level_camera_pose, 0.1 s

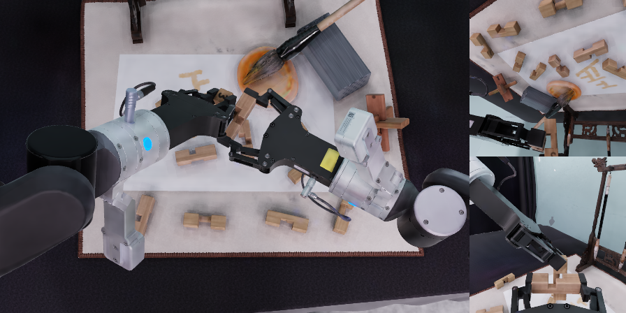R -7 677 269, -87 0 50, 50 1 87, 61. L -35 652 283, 50 66 56, -84 23 48, 17. Camera 860, -2 95 31, 100 2 0
R498669317413500550550501587061 L491663321550566556416523548017

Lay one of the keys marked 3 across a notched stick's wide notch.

R498669317413500550550501587019 L491662321550566556415523548000
